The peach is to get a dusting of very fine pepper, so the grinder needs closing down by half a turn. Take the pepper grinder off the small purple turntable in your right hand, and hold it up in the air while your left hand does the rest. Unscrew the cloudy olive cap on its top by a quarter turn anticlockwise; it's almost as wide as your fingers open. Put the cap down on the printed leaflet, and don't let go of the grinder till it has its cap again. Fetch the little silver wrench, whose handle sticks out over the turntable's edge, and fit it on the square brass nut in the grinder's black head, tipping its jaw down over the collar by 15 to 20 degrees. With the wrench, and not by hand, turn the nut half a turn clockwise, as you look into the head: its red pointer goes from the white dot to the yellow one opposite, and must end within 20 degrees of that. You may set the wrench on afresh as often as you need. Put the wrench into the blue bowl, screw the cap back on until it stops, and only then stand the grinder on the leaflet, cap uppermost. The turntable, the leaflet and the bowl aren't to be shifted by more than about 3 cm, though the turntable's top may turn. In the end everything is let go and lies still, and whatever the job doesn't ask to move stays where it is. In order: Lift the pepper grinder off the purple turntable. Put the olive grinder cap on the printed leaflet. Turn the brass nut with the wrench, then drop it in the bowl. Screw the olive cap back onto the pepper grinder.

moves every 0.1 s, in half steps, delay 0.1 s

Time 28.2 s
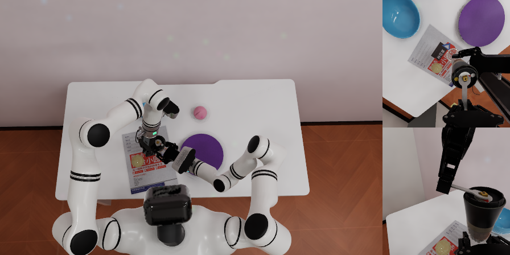C572 R472803328426548547554500584035e560721306 L464776316481594473574496433010e444676304

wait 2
L497500503500508500491
L498502506500514500491
L494502511500526500491
L492502516500536500491
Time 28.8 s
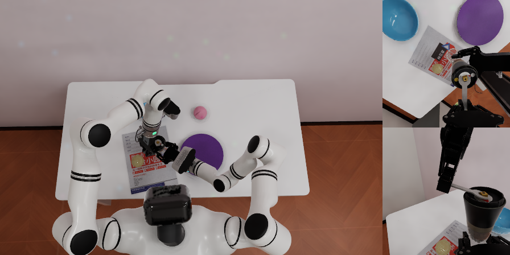C572 R472803328426548547554500584035e560721306 L463776317479594474569496427010e445676304

L492500516502536501491
L492500516502538501491
L492500519500540500491
L495500519500538500491
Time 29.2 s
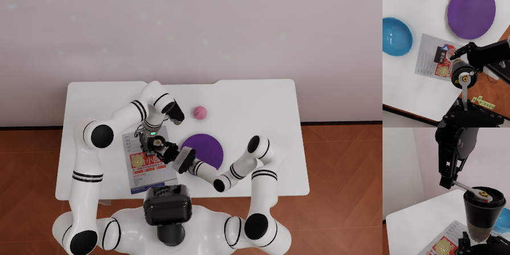C572 R472803328426548547554500584035e560721306 L461776320473594481546496411011e446676304

L498502519501538498491
L498502519501538498491
L499500520501538498491
L501500521500538500491
